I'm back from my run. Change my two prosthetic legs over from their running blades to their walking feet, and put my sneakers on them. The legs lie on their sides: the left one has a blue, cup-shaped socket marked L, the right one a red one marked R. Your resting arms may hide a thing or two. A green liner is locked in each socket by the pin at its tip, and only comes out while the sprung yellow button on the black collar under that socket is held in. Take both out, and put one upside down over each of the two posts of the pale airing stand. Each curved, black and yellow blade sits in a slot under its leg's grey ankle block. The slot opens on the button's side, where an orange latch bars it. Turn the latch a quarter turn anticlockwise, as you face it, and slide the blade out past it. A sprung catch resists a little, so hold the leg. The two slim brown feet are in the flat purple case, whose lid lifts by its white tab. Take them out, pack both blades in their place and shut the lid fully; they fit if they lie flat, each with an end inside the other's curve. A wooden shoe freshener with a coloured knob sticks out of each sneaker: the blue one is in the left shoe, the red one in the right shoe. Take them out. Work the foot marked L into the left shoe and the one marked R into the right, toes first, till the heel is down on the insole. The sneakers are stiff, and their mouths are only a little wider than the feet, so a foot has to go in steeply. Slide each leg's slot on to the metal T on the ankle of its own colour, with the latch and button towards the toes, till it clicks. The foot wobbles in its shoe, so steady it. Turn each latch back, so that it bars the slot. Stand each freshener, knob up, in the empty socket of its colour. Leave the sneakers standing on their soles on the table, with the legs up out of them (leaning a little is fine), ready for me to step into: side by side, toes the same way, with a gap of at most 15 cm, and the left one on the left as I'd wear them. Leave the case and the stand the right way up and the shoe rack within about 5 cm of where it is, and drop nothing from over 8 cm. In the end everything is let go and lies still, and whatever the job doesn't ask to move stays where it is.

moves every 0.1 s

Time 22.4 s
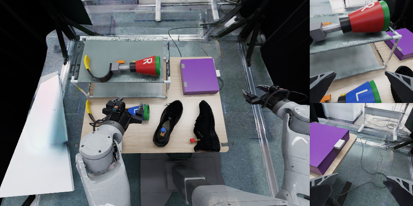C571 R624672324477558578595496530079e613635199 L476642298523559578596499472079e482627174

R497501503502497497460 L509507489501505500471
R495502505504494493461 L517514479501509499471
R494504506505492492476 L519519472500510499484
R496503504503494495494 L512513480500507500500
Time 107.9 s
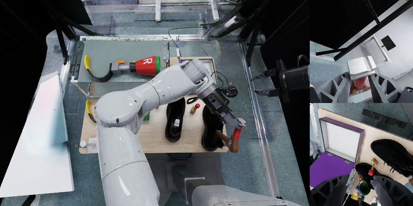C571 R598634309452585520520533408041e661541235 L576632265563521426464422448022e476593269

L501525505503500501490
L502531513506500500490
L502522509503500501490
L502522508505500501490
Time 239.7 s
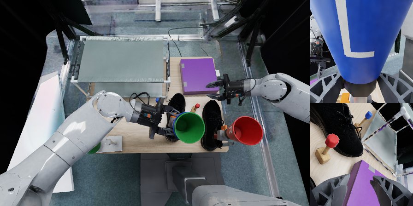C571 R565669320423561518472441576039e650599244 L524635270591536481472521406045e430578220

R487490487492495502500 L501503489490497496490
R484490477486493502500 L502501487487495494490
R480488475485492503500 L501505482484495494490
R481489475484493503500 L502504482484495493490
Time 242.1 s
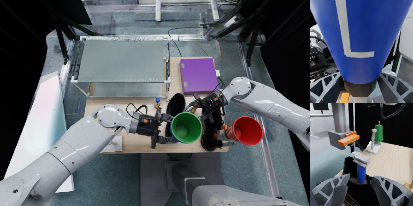C571 R534666283416533456454500589039e630609254 L525636264596521483482500402045e430578217

hold
hold
hold
R491504495
R484507491
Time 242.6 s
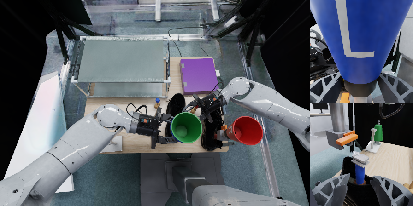C571 R532667282416533457454500589039e629609254 L525636264596521483482500402045e430578217

R483508488501500500500
R487507490
R490505492
R491504493
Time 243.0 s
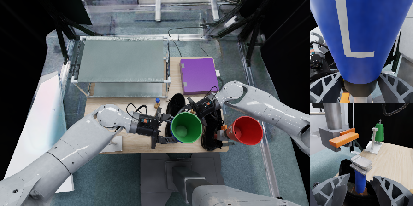C571 R527669279416534457454499589039e627611254 L525636264596521483482500402045e430578217

R492504494
R494504495
R494503496
R495503496
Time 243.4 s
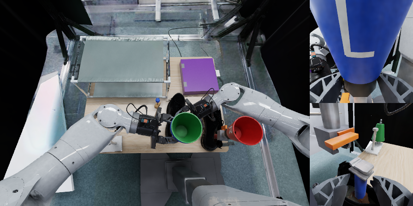C571 R524670278416534457454498589039e626612254 L525636264596521483482500402045e430578217

R495504496
R496503497
R498502498499500500495
R500502499500500500495
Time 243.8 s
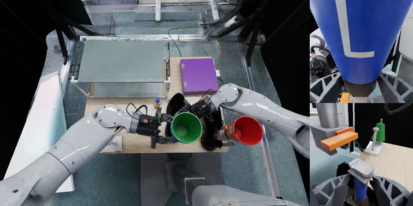C571 R523670277416533457454499589036e625612254 L525636264596521483482500402045e430578217

R500501499500500500494
R500501499500500499494
R500501499500500499494
R500501499500500500494
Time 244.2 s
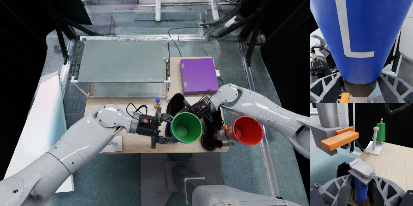C571 R523671277416534457454499589028e625612254 L525636264596521483482500402045e430578217

R500501500500500500494
R500501500500500500494
R500500500500500500494
R500500500500500500494
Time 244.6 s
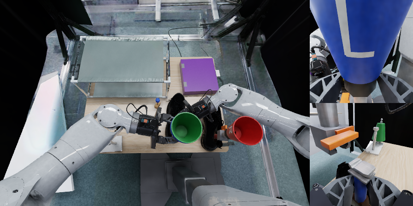C571 R523671277416534457454499589021e625612254 L525636264596521483482500402045e430578217

R500500500500500500494
R500500500500500500495
R501500500500500500495
R500500500500500500507
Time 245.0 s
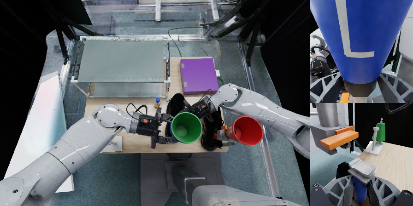C571 R523671277416534457454499589021e625612254 L525636264596521483482500402045e430578217

hold
hold
hold
L500504502
L500507503500501500490
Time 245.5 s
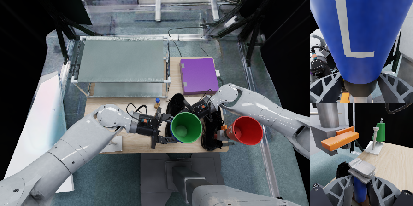C571 R523671277416534457454499589021e625612254 L525637264596521482482500402045e430579218

L500508504
L500504503
L500504503
L500505503501501500490
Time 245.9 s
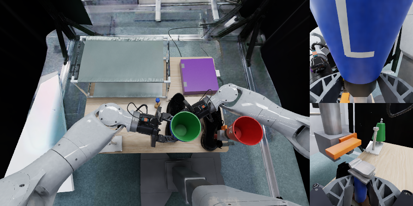C571 R523671277416534457454499589021e625612254 L525639265596521481481500402045e430581219

L500506504
L500505504
L500504503
L500503502
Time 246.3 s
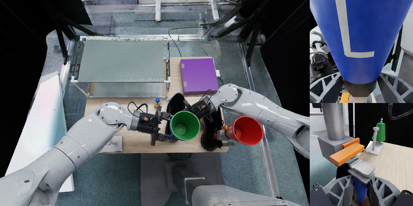C571 R523671277416534457454499589021e625612254 L525640266596521481481501402045e431582220

L500502501
hold
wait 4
L501500503
L501500505
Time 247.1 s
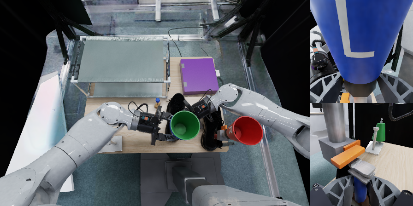C571 R523671277416534457454499589021e625612254 L525641267596521481480501402045e431583221

L501500507
L501499508499499499490
L501499509
L501499509
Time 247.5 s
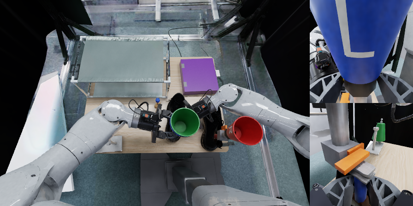C571 R523671277416534457454499589021e625612254 L526641269596520481481499402045e432584223

L501498511502500500490
L502498513
L502498516503499500490
R500500498 L502498519503498500490
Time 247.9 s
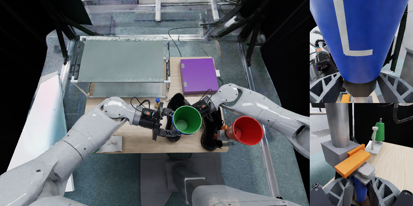C571 R523671278416534458454499589021e625612254 L527641270596520478478500402045e433586225

R500500497 L500498520503497500490
R500500497 L499498520503496500490
R500500496 L498499519503496501490
R500500496 L497500519503497501490
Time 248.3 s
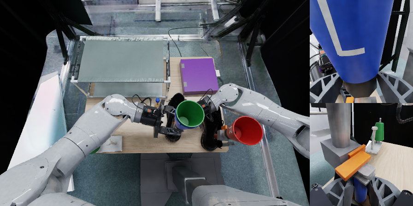C571 R523671278416534458455499589021e625612254 L528641272596519478477502403047e434587226

R499500496 L497500519503497501490
R499500496 L497501519503496501490
R500500496 L496501516502496501490
R499499496 L496501516500496502490
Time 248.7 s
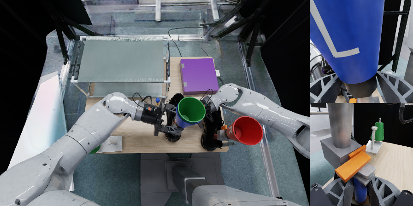C571 R523671278416534458455499589021e625612254 L529640274596519478477502403047e434588228

R499499496 L496501516498496502490
R499500496 L495501515499496502490
R499500496 L495501514501496502490
R500500496 L495501514502496501490
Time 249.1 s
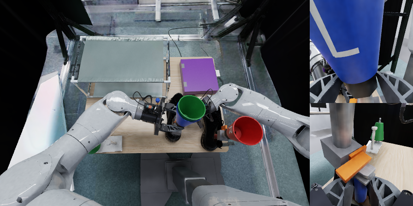C571 R523671278416534458455499589021e625612254 L529640274596519477477499403047e435588228

R500499496 L495501513502496501490
R500500496 L496501513501496501490
R500500495 L496501513501496502490
R500500495 L496501513502496502490
